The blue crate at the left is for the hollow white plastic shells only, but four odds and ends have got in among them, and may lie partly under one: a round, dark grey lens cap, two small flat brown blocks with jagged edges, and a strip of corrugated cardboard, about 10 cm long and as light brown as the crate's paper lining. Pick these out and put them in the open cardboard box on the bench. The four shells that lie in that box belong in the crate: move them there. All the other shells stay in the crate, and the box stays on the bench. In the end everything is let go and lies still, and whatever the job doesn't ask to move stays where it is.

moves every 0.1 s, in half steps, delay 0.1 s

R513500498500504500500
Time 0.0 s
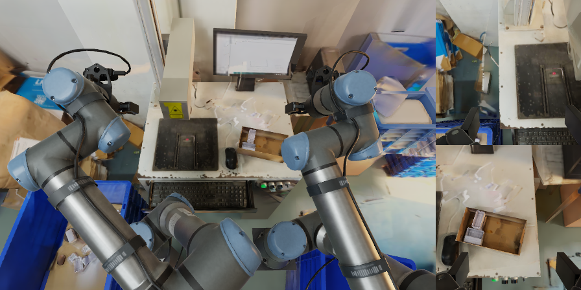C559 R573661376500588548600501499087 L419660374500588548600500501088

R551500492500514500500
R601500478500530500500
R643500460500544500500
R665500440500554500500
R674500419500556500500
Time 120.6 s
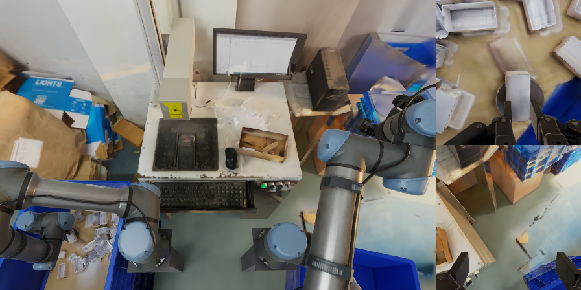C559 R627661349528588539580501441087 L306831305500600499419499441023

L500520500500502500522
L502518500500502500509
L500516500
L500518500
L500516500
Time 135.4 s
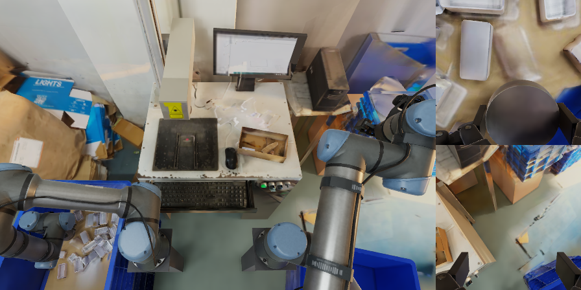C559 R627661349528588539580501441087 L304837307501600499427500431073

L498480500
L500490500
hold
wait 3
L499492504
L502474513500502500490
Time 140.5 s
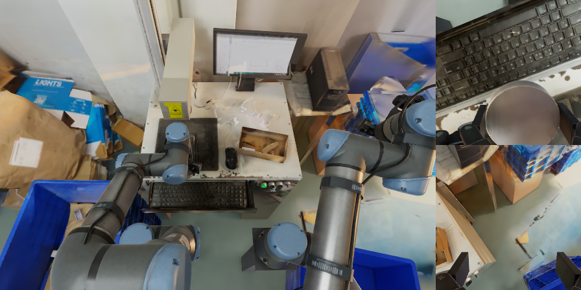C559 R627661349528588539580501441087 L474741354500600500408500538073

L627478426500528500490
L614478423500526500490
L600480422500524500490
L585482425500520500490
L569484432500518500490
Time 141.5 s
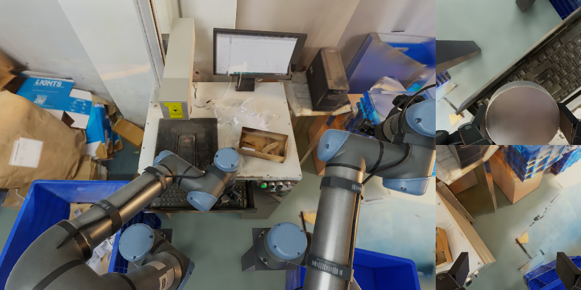C559 R627661349528588539580501441087 L508734327500600500421500562073

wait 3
L505498507
L518490530500496500490
L538480565502490502490
L555472599502484502490
L570474627502480502490
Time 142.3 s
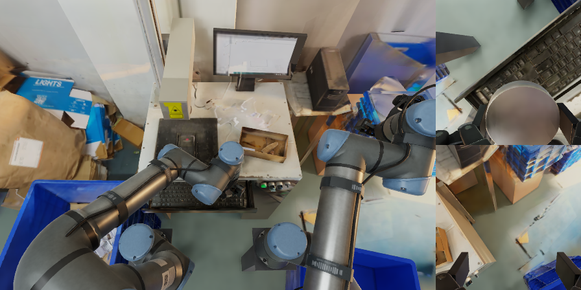C559 R627661349528588539580501441087 L513731337499600500418499557073

L582480647500478502490
L589494663501474504490
L593508672501472504490
L591526674501472504490
L586540669502474502490
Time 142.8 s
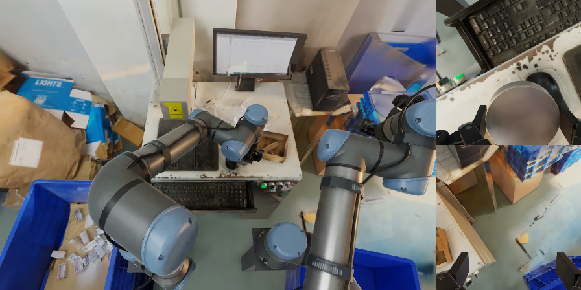C559 R627661349528588539580501441087 L534730374497600501408497540073

L576552656502474502490
L566558638502476502490
L552556613500480502490
L538548583500486502490
L522532551500492502490
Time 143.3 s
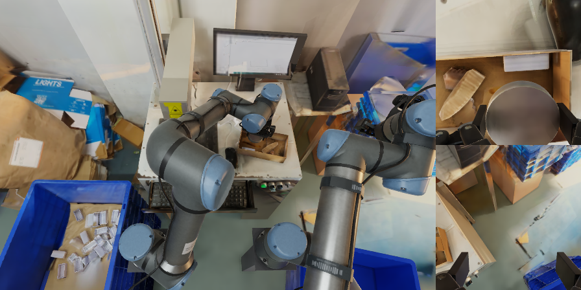C559 R627661349528588539580501441087 L549741404495600501403495524073

L510516522
L501506504
hold
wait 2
L500514500
L500526500
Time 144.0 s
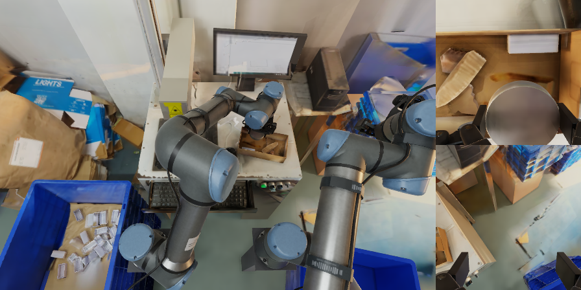C559 R627661349528588539580501441087 L550743407495600501403495522073

L500534500
L500532500
L500530500
L500528500
L500524500
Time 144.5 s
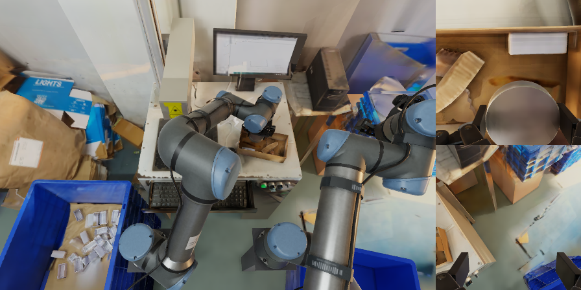C559 R627661349528588539580501441087 L550750407495600501403495522073

L500520500
L500520498
L500518498
L500518498
L500516500
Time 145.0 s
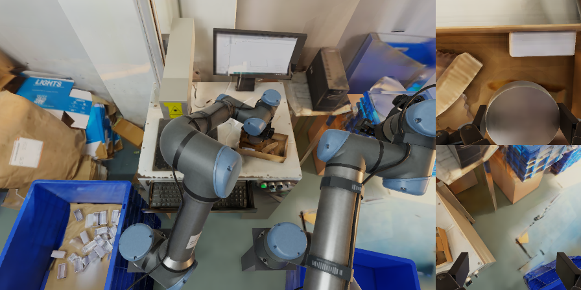C559 R627661349528588539580501441087 L550754407495600501403495522073

L500516500
L500512500
L498512500
L498510498
L500510500
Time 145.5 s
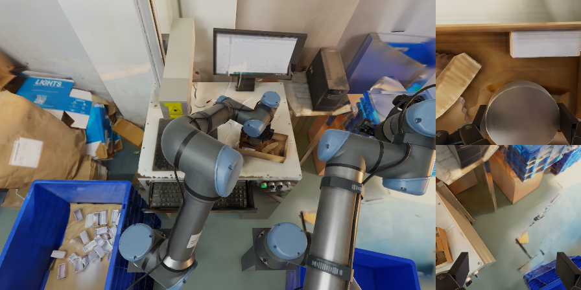C559 R627661349528588539580501441087 L550757407495600501403495522073

L500510500
L500510500
L500506500
L500508500
L500508500
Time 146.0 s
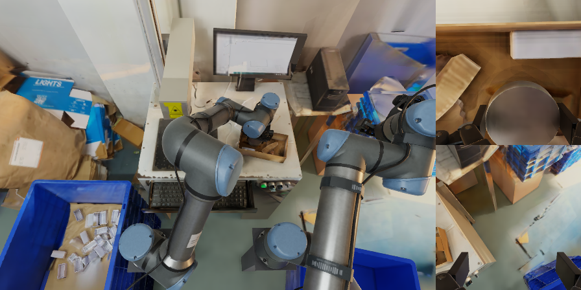C559 R627661349528588539580501441087 L550758407495600501403495522073

L500508500
L500506500
L500508500
L500508498
L498508498
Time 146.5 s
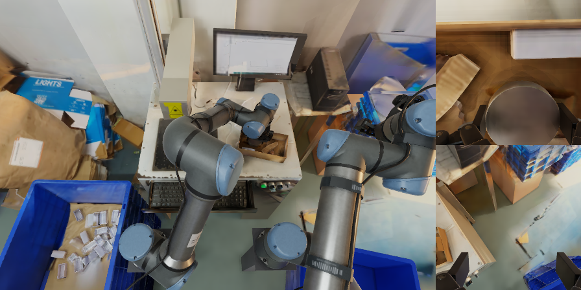C559 R627661349528588539580501441087 L550759407495600501403495522073

L498506498
L500508500
L500506500
hold
hold
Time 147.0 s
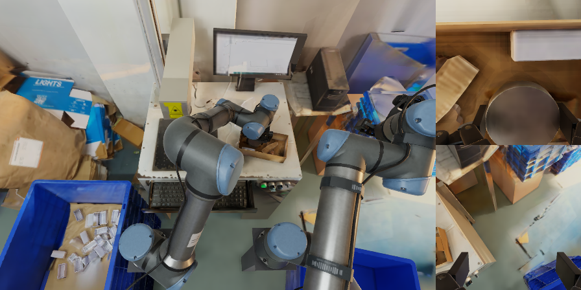C559 R627661349528588539580501441087 L550761407495600501403495522073

hold
L500500500500498500514
L500498500500498500506
L500486500500500500506
L500476500
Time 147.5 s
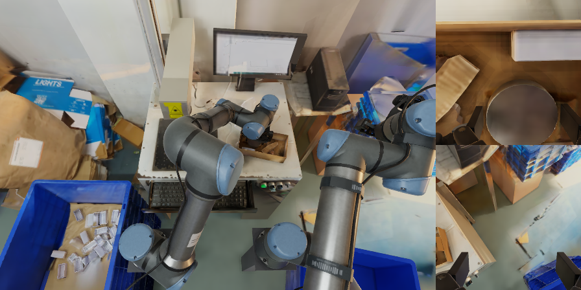C559 R627661349528588539580501441087 L550761407495600500402495522081

L502464502
L502472502
L502484502
L500494500
L500496500
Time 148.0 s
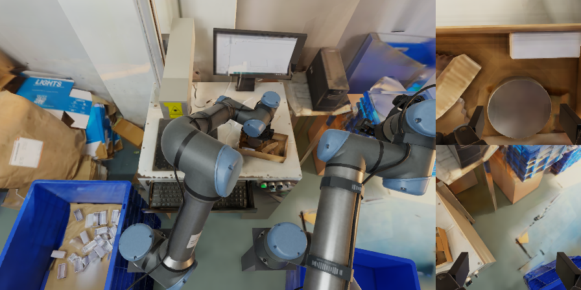C559 R627661349528588539580501441087 L550756407495600500403495522079

L500496500
hold
L486468469503500507500
L453414411505500517500
L440392386506502522500
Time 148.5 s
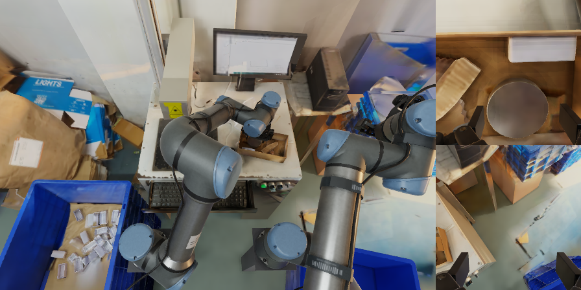C559 R627661349528588539580501441087 L547750401490600502403490522079

L460430426503500513500
L488480477
hold
hold
hold
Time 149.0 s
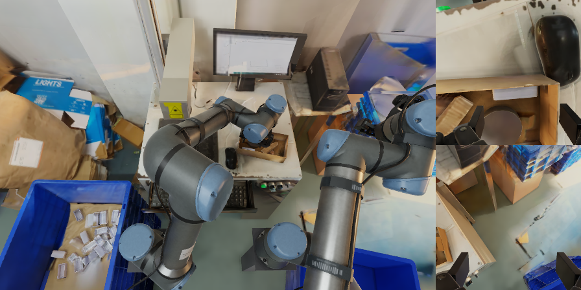C559 R627661349528588539580501441087 L542741392485599504404484522079

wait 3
L500514500
L500526500
L500534500
L502532500
L502524500
L502522500
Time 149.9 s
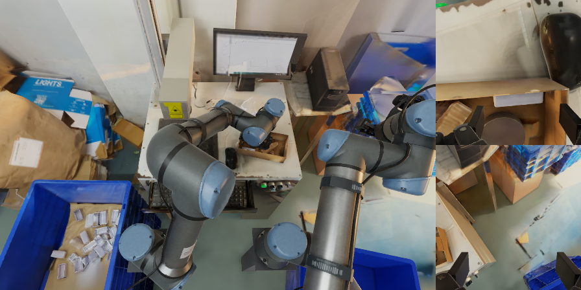C559 R627661349528588539580501441087 L542747392485599503404484522079

L500520500
L500522500
L500520500
L500518500
L500516500
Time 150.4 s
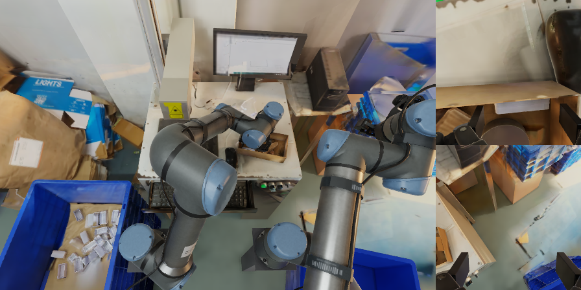C559 R627661349528588539580501441087 L542752392485599503404484522079

L500514500
L500512500
L498510500
L496508501
L493508503
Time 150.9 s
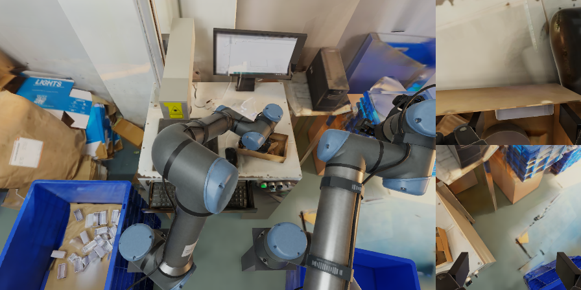C559 R627661349528588539580501441087 L541754392485599503404484522079

L493506503
L494506501
L496504501
L498504502
L500504500
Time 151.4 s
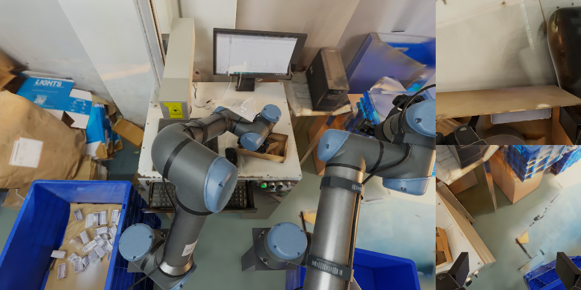C559 R627661349528588539580501441087 L540756392485599503404484522079

L500506500
L500506500
L500506500
L500506500
L500506500
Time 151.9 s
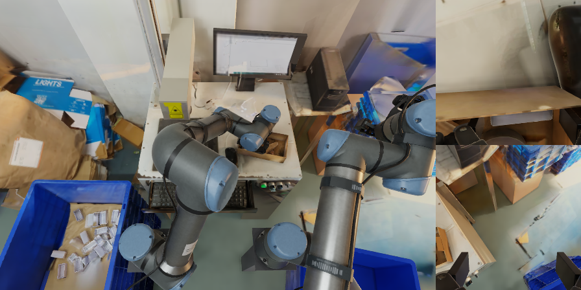C559 R627661349528588539580501441087 L540757392485599503404484522079

L500506500
L500506500
L500506500
L500506500
hold
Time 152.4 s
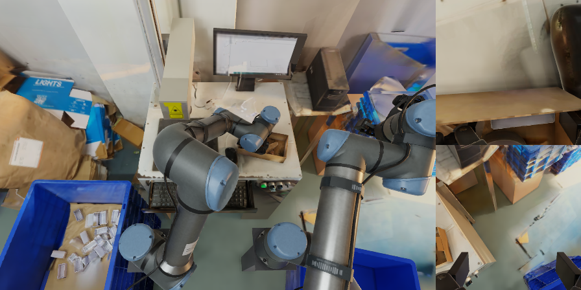C559 R627661349528588539580501441087 L540758392485599503404484522079

hold
hold
hold
L500500500500502500471
L500500500500502500471
L500500500500500500472
